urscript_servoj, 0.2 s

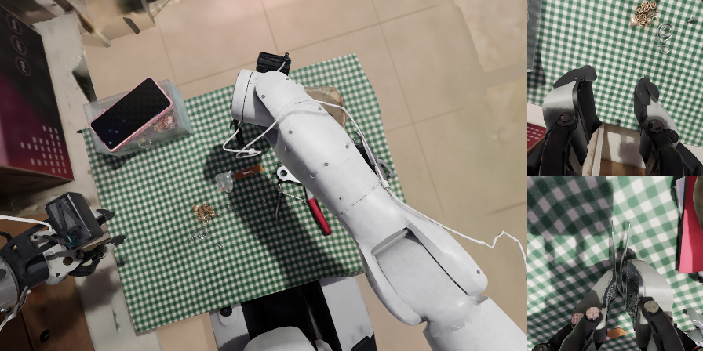R joints -37 -89 55 -44 -58 53 71, 522 -128 28, 12 -7 -99, -49 -87 0, 9. L joints -19 -23 34 -109 21 -30 -29, 379 211 208, 13 -48 -86, -97 -26 0, 30. Camera 374 -71 683, 3 0 -100, -29 -96 -1
servoj([-0.6528, -1.5582, 0.9566, -0.7650, -1.0137, 0.9306, 1.2351]) # right
rq_move(236) # right
servoj([-0.3260, -0.4001, 0.5930, -1.9104, 0.3617, -0.5217, -0.5098]) # left
rq_move(191) # left

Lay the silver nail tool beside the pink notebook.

servoj([-0.6530, -1.5856, 1.0114, -0.7322, -1.0627, 0.9044, 1.2214]) # right
rq_move(255) # right
